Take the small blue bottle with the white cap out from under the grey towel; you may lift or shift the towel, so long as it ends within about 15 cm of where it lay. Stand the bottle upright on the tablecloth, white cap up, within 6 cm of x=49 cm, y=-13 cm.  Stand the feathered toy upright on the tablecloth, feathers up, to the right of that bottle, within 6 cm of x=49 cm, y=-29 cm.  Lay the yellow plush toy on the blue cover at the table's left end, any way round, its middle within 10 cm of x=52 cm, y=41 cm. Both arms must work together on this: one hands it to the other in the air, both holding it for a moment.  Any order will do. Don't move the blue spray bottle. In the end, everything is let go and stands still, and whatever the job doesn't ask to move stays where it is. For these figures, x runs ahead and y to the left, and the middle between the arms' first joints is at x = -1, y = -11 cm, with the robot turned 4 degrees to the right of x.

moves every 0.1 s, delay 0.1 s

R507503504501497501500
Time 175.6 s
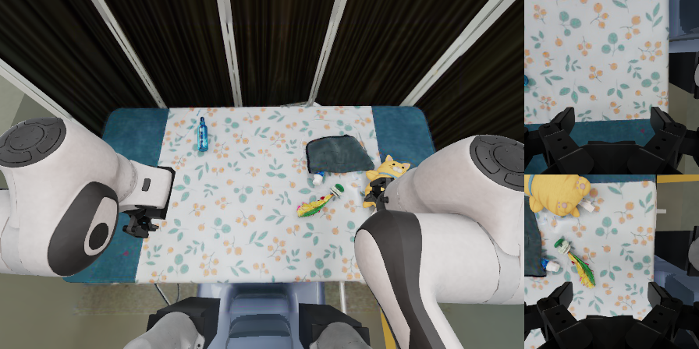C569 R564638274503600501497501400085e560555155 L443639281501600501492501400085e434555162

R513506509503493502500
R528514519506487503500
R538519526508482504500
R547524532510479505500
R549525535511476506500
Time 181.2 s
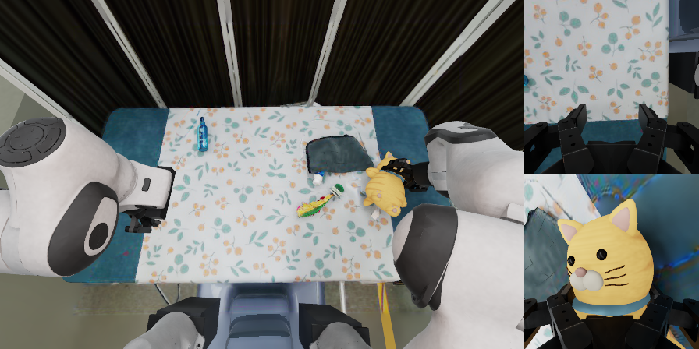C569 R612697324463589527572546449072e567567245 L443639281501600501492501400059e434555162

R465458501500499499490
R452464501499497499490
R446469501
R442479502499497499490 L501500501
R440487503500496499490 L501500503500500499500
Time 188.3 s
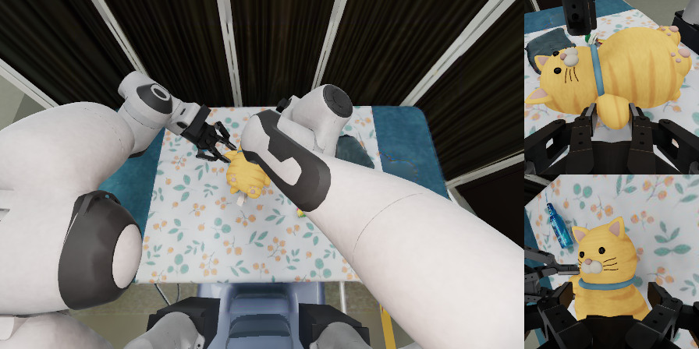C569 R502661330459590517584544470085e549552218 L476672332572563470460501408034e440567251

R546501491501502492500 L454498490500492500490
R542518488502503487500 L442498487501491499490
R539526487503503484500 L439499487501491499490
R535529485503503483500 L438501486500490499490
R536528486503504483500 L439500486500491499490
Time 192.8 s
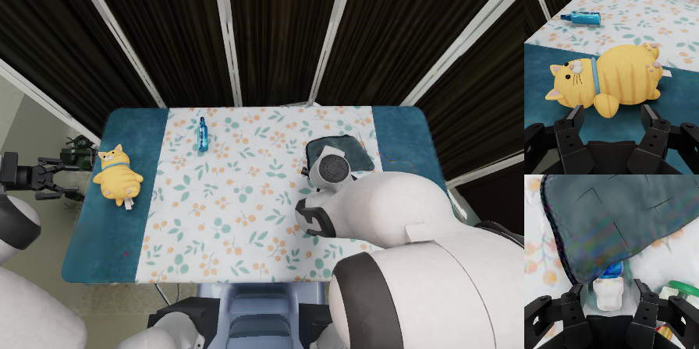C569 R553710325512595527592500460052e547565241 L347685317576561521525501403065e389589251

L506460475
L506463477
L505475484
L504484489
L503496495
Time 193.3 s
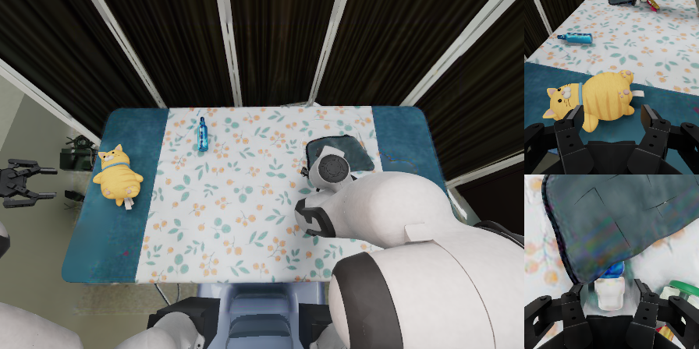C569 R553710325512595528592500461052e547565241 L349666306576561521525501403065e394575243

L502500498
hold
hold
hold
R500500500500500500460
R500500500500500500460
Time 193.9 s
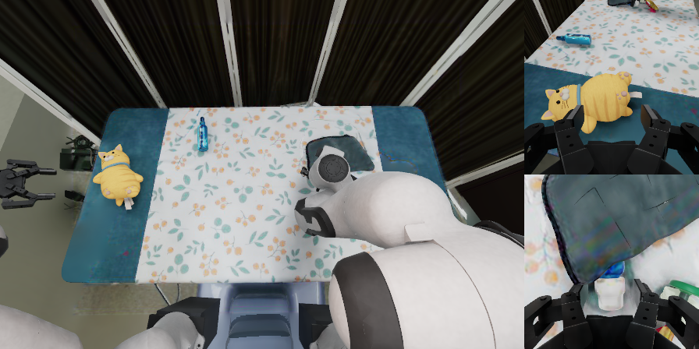C569 R553710325512595527592500460051e547565241 L349666306576561521525501403065e394574243

R500500500500500500460
R501500500500500500461
R501500500500500500470
R500500500500500500470
R500496499497500502470
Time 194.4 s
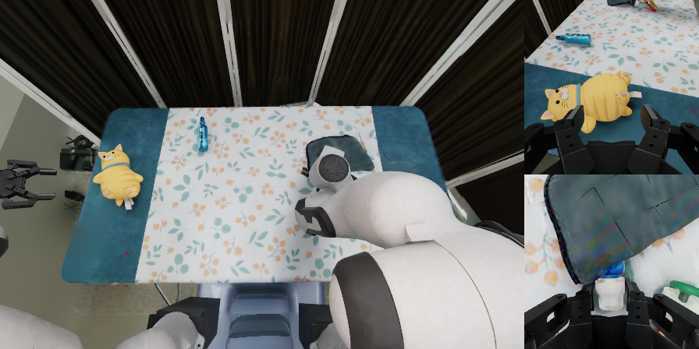C569 R553710325512595527592500460030e548564241 L350666306576561520525501403065e395574243

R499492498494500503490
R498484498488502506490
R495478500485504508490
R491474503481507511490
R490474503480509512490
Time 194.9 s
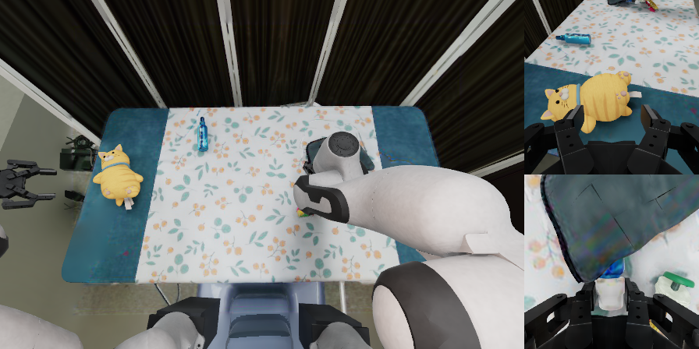C569 R552703324503600509589501455030e557562239 L350666306576561520525501403065e395574243

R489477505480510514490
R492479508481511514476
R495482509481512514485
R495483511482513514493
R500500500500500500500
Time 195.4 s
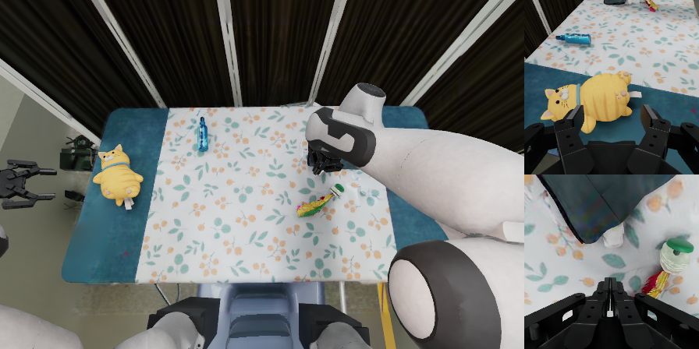C569 R548692327478594476577502436002e562565243 L350666306576561520525501403065e395574243

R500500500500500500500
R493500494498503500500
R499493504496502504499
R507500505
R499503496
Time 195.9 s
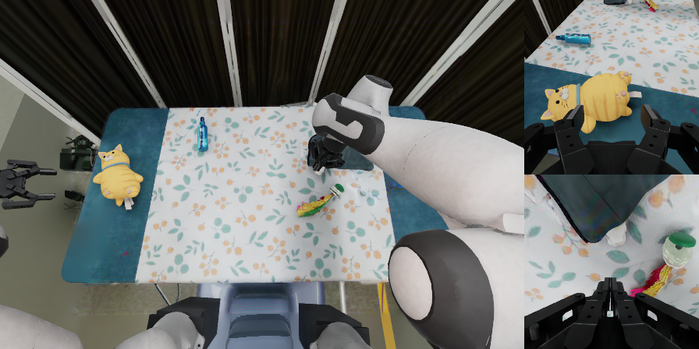C569 R548690328474593473575502434002e564566245 L350666306576561520525501403065e395574243

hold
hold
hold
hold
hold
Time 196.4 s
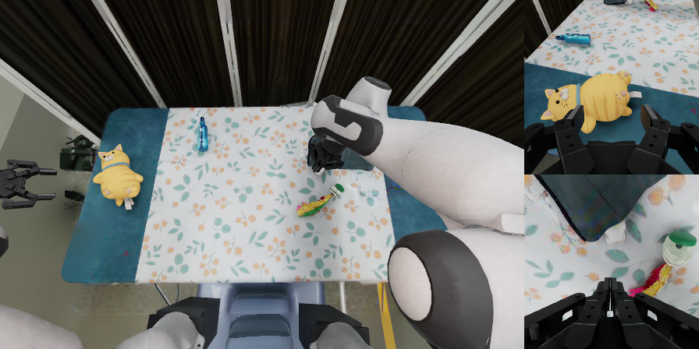C569 R548691327474593473575502434002e564566245 L350666306576561520525501403065e395574243

hold
R500501500503499497540
R501503500506498495540
R501506498513496491540
R503508497517495487538
R503510495521494484529
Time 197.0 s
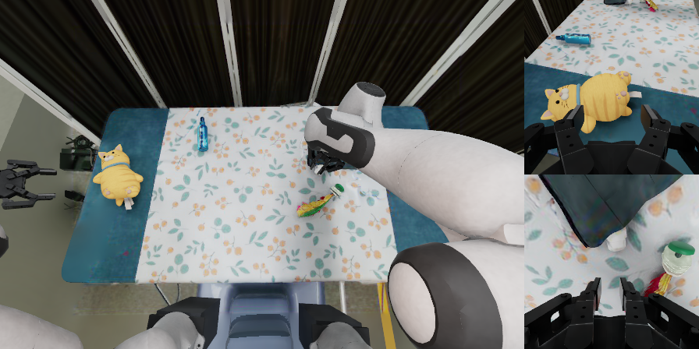C569 R548692328484598485579503438028e561563241 L350666306576561520525501403065e395574243

R503511495522493483520
R505511497521494484511
R506510497519494485500
R504506499514496489500
R503503499509498493500
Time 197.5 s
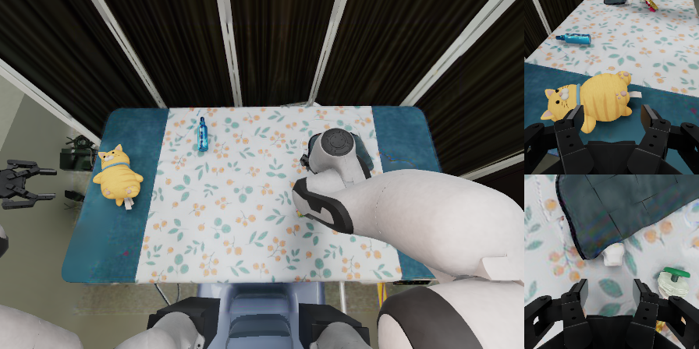C569 R549697326511597521586501449052e555558233 L350666306576561520525501403065e395574243

R504501501504499497500
R503500503
hold
hold
hold
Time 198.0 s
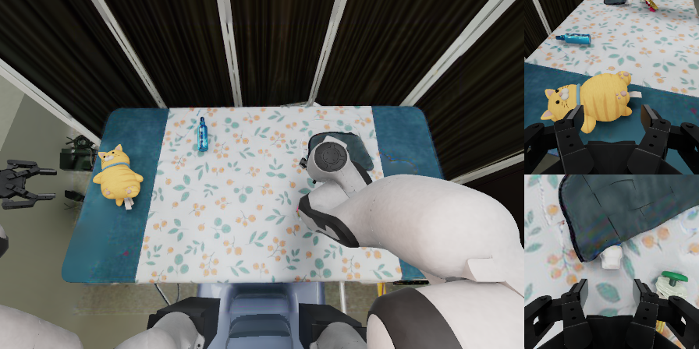C569 R550698326514595527587501451052e552558233 L350666306576561520525501403065e395574243

R501505502500500500493
R501509503499501500493
R503517505499501500495
R504521507
R504524509
R505523509
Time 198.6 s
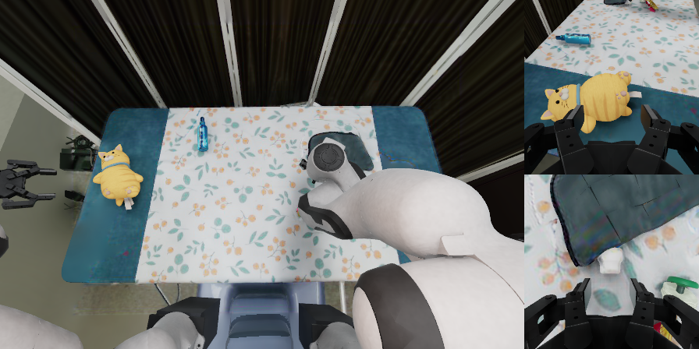C569 R551705328515596526587500450045e551562238 L350666306576561520525501403065e395574243

R505515510
R506510510
R506504511
R506502512
R506501511
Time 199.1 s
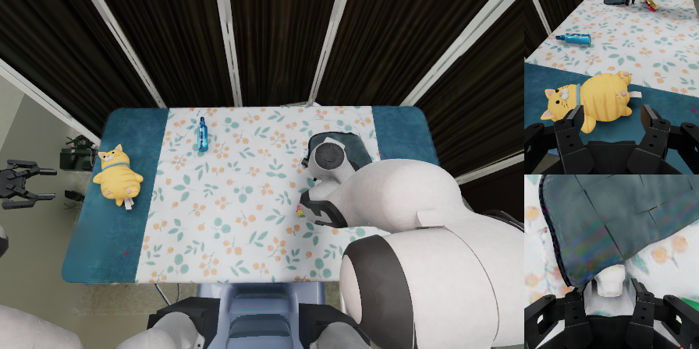C569 R554711333515595526587500450045e551567245 L350666306576561520525501403065e395574243

R506501510
R503501507
R502501505
R501501502
hold
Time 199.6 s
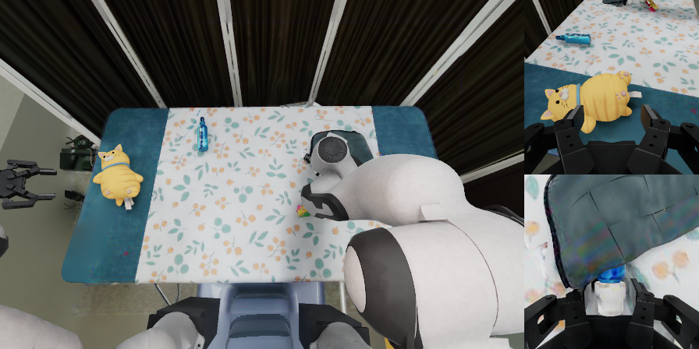C569 R556711336515595526587500450045e553569247 L350666306576561520525501403065e395574243

hold
hold
R501501500500500499460
R501501500500500499460
R501501499500500499460
R503500498499501499468
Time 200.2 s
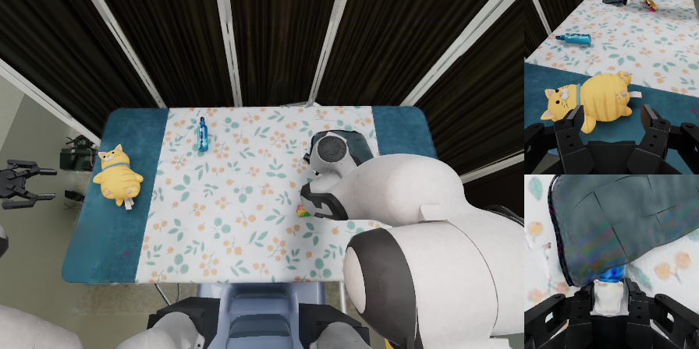C569 R556710337514595526587501450032e553569247 L350666306576561520525501403065e395574243

R503500498499500499469
R503500498499500500469
R501496498497500502469
R501493497495501503490
R498486497490502506490
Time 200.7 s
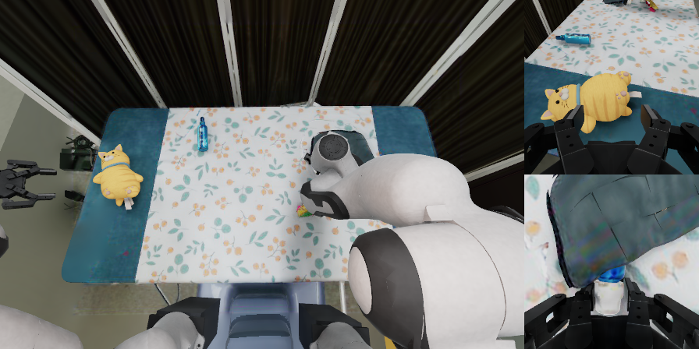C569 R556710336514596524587500450031e555568246 L350666306576561520525501403065e395574243

R495481499487503509490
R493477501484505512490
R493477503483507512490
R490480503482508513490
R491480505483509513490
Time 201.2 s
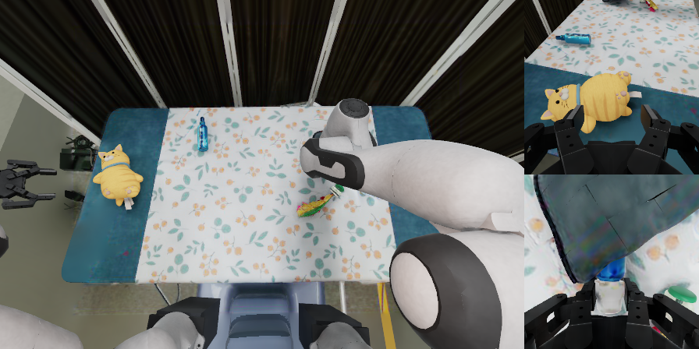C569 R554700336497600497581501441030e564567245 L350666306576561520525501403065e395574243

R495482507484509513490
R496483507485510514490
R496484509486510515490
R498484509487511515490
R499484509487511514490
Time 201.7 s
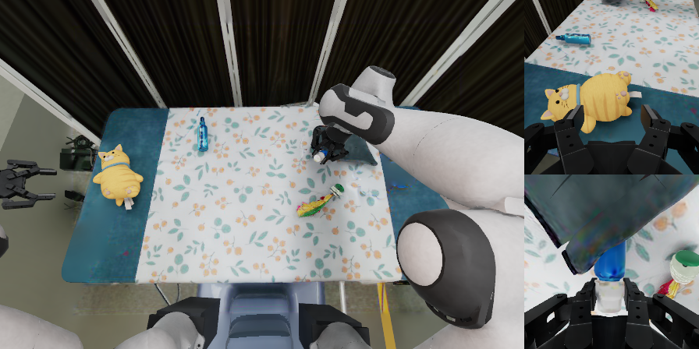C569 R551691339469591473568501427030e571574252 L350666306576561520525501403065e395574243

R498484509487511514490
R499485510488512515490
R501485509490512516490
R503485508491512516490
R502484507491513516490
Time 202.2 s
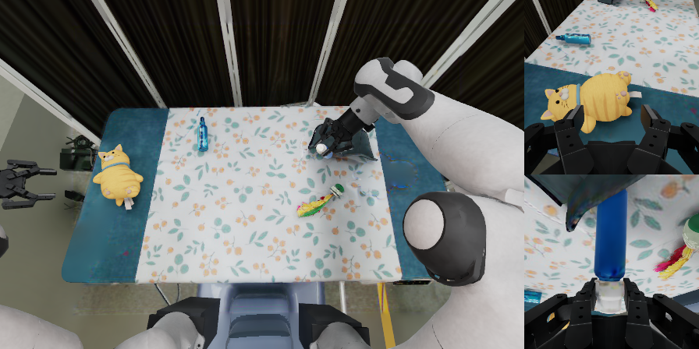C569 R551683343439571466550501413030e581585258 L350666306576561520525501403065e395574243

R500484506492513516490
R500484503492513516490
R498483500493511515490
R496483498495510514490
R495488497497507510490
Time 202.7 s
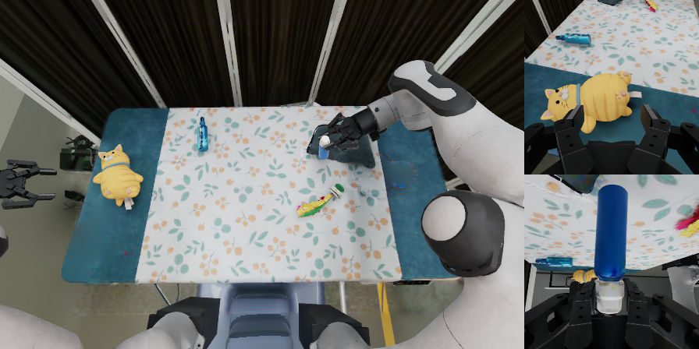C569 R552675345414545474529500404030e590591258 L350666306576561520525501403065e395574243

R496492496498505507490
R497496498499502502490
R498499499
hold
hold
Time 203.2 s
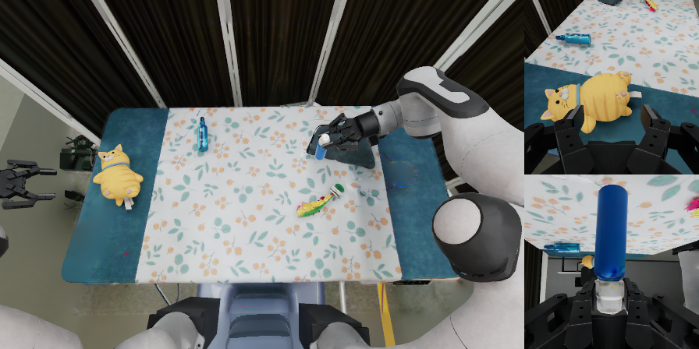C569 R550671345409537479523500403030e593590256 L350666306576561520525501403065e395574243

hold
hold
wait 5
R493500496
R485501492500501501490
R466501484
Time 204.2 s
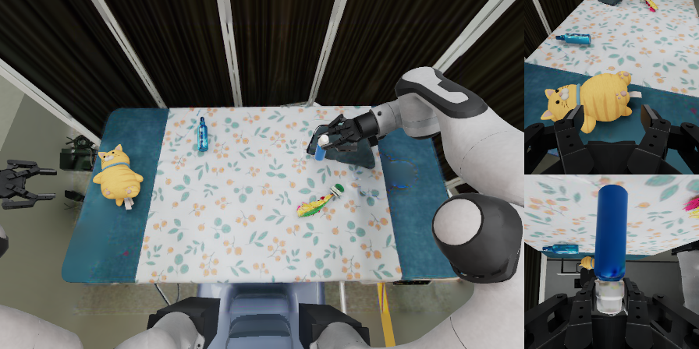C569 R549672343410537478523499403030e592588255 L350666306576561520525501403065e395574243

R454502478501502502490
R443503472501502503490
R441503471501503503490
R443505472501503503490
R445505473502502502490
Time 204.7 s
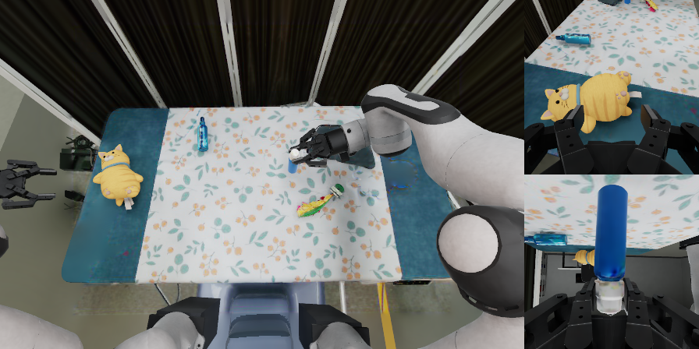C569 R523673330408533481521501402030e584577251 L350666306576561520525501403065e395574243

R452510477
R458515480500502501490
R471518487
R479519491
R490515498
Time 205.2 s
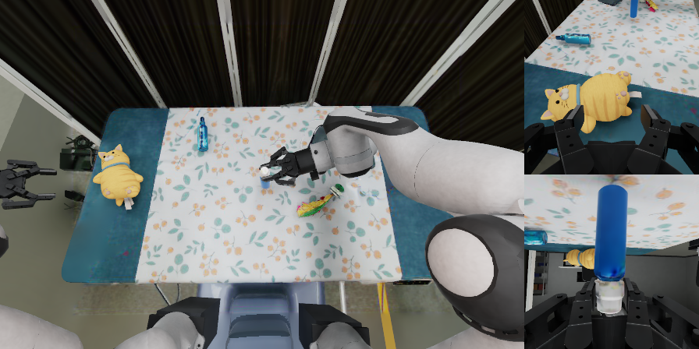C569 R501680319407532483519502402030e578573250 L350666306576561520525501403065e395574243

R495511500
R499506501
R499504502
R499502502
R499502502
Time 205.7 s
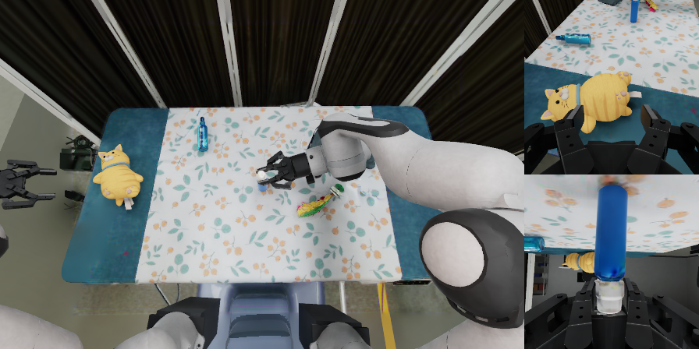C569 R499685318407532483519502402030e577576252 L350666306576561520525501403065e395574243

R499502501
R499502501
R499502501
R499502501
R499502501
R499502501
R500502501501500500533
R500502501501500500533
R500502501500500500533
R499501501500500500524
R505497502500500500515
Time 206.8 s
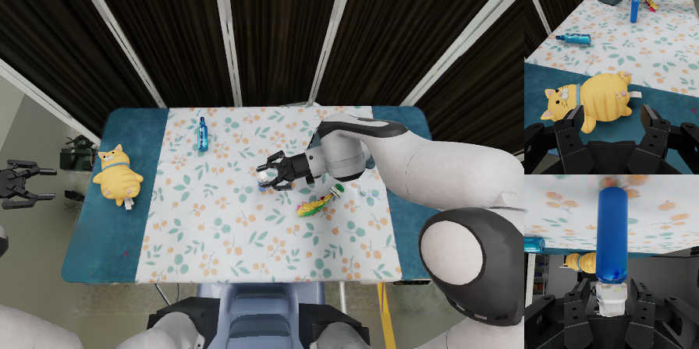C569 R499685318407532483518502402052e578576252 L350666306576561520525501403065e395574243

R511495502500500500506
R525491503501499499500
R534488505501499497500
R540487504505498490500
R540489501508496483500
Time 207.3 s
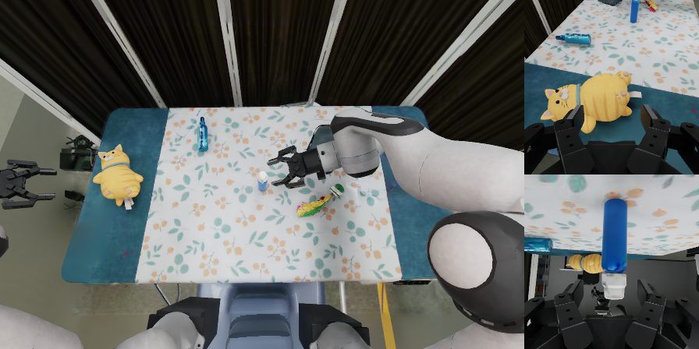C569 R510682321408536484519504402062e578573248 L350666306576561520525501403065e395574243

R533494495512494474500
R528499492514493469500
R521505488515493467500
R519506487515493467500
R521507487515494466500
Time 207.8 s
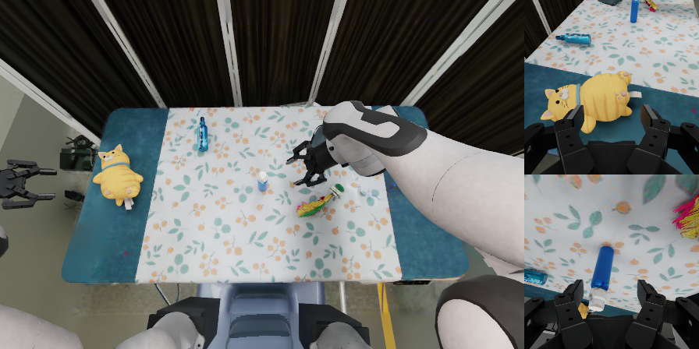C569 R526680319440579490536515408062e568558232 L350666306576561520525501403065e395574243

R522506487516494466500
R524507486516493466500
R526508486514494468500
R518506491509497480500
R520506494507498484500
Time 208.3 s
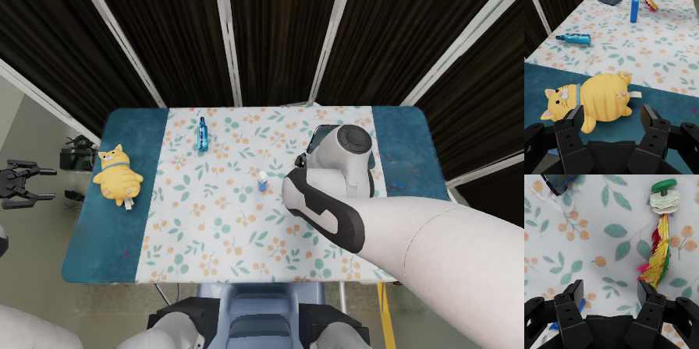C569 R536684313492599511555514418062e558551217 L350666306576561520525501403065e395574243

R520506495507497486500
R522508491508497483500
R518507489509497484500
R524507492509497483500
R522508492508497486500
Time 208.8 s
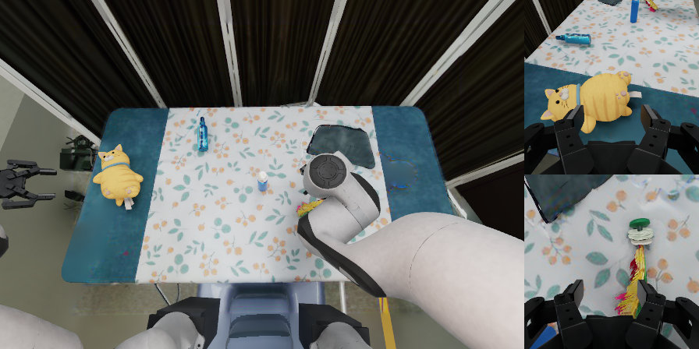C569 R546687309518595525563508423062e558550215 L350666306576561520525501403065e395574243

R525511489508497484500
R521508493507497486500
R518507494507498488500
R515506495506498490500
R510504496503499494500
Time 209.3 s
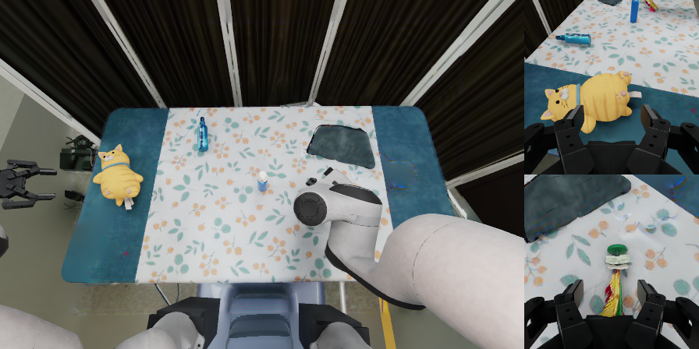C569 R557691306539584538568501427062e559550216 L350666306576561520525501403065e395574243

R502503498
hold
hold
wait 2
R503505501
R506509503
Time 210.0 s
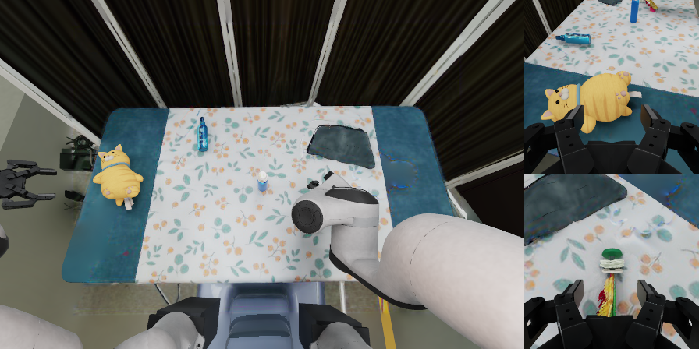C569 R559692305541582539568500427062e559551218 L350666306576561520525501403065e395574243

R512519509500498500500
R515525513
R516529514
R513528514
R509521512
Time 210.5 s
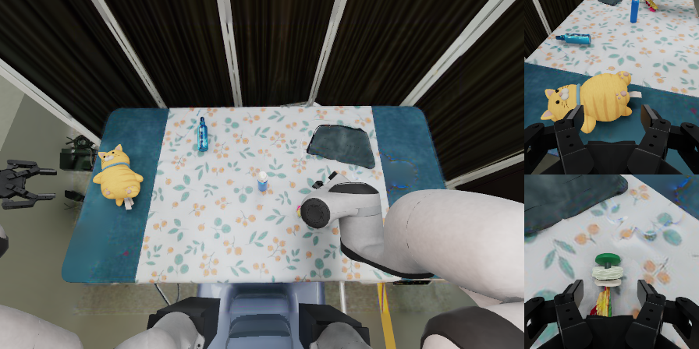C569 R565703309541583539569500428062e563556229 L350666306576561520525501403065e395574243

R508517510
R506509507
R504506505
R501502502
hold
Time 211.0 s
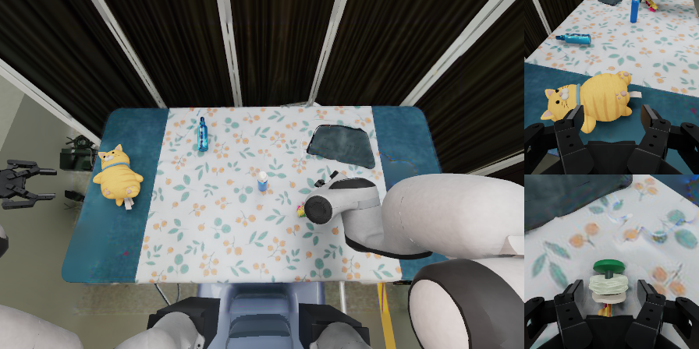C569 R568710312540583539570500428062e565561237 L350666306576561520525501403065e395574243

hold
hold
R500499501500499500460
R500499501500499500460
R500499500500500500460
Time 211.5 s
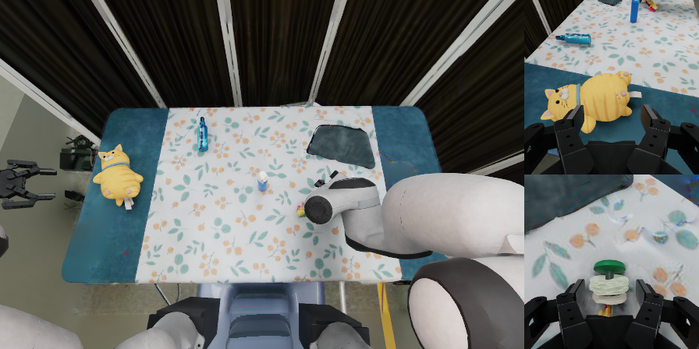C569 R569710313540583539570500429054e565561237 L350666306576561520525501403065e395574243

R500500500500500500460
R500500499500500500461
R500499499500500500463
R500494499499500501463
R500489500498500503463
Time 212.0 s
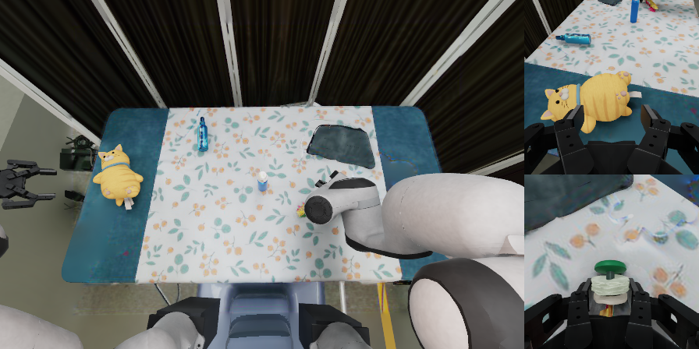C569 R568710313540583539570500429038e565560237 L350666306576561520525501403065e395574243

R498482500494502508490
R496479500491503511490
R493482500489504513490
R492490499491504511490
R490494499491504511490
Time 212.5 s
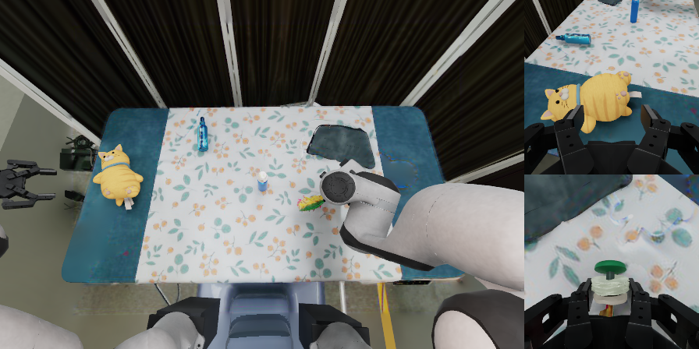C569 R566701313527592527566503425038e567556230 L350666306576561520525501403065e395574243

R492493501492504510490
R492492502491505513490
R491495500491505512490
R487494502489507516490
R489495502491505512490
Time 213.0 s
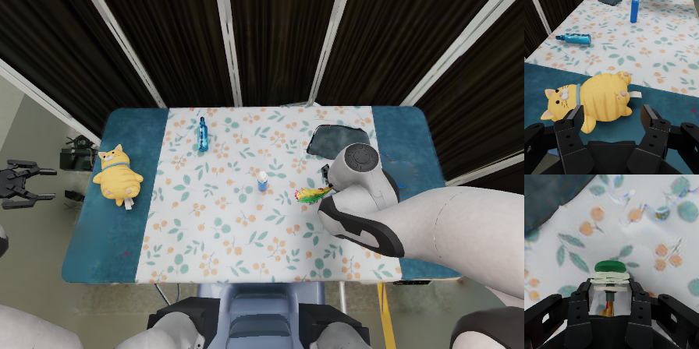C569 R562698313509599511558504418038e569555228 L350666306576561520525501403065e395574243

R485494504489506517490
R482494503486510522490
R478493506486511528490
R480493508488512527490
R478500504491513527490
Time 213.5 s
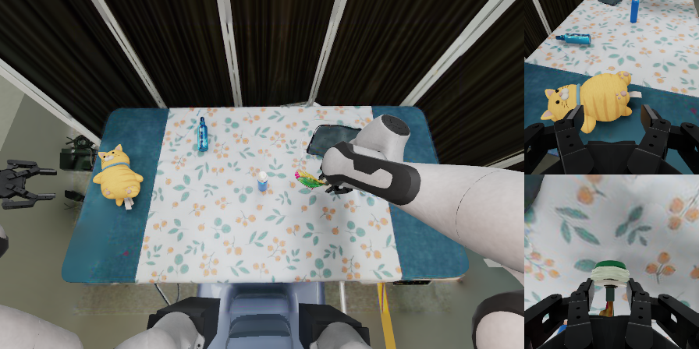C569 R554694315472596491541503409038e577559231 L350666306576561520525501403065e395574243

R477502505493513528490
R480502507494514528490
R480502507494514528490
R482506507495512524490
R485511505496510520490
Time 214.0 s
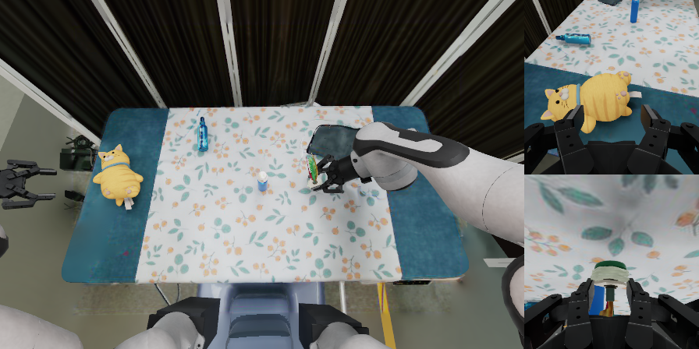C569 R544695317428569492515503401038e593569238 L350666306576561520525501403065e395574243

R490515504497506512490
R494518504499504507490
R498517502
R499515501
R500509501
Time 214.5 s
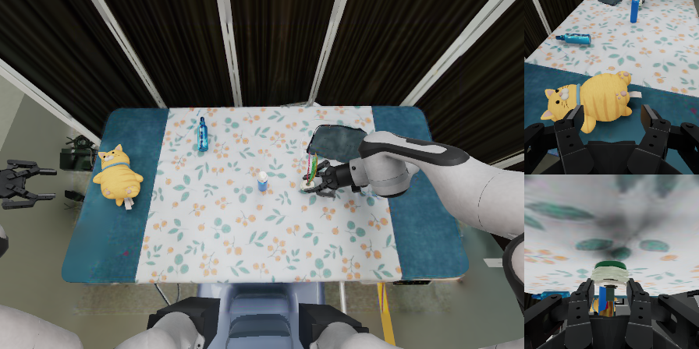C569 R540703318417556496505501400038e602579242 L350666306576561520525501403065e395574243

R499506502
R499504501
R500503501
hold
hold
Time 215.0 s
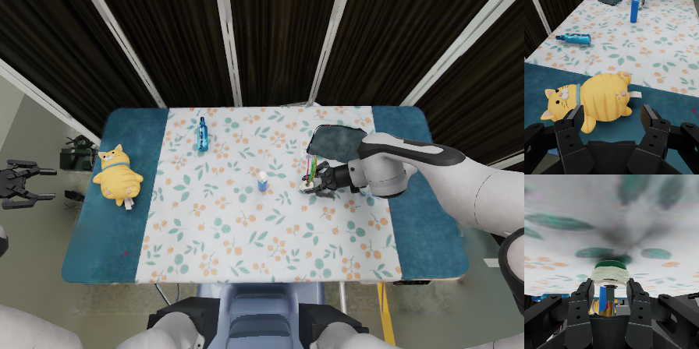C569 R540705318417556496505501400038e602581243 L350666306576561520525501403065e395574243

hold
hold
hold
hold
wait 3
R500500500500500500533
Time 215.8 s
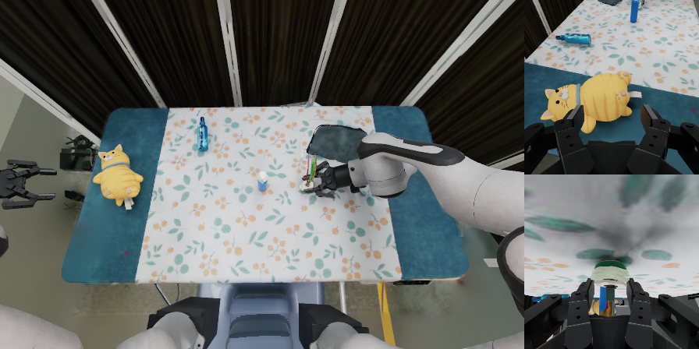C569 R540705319417556496505501400038e602581244 L350666306576561520525501403065e395574243

R500500500500500500533
R500500500500500500533
R500500500500500500525
R503499500500500500516
R507498500500500500507
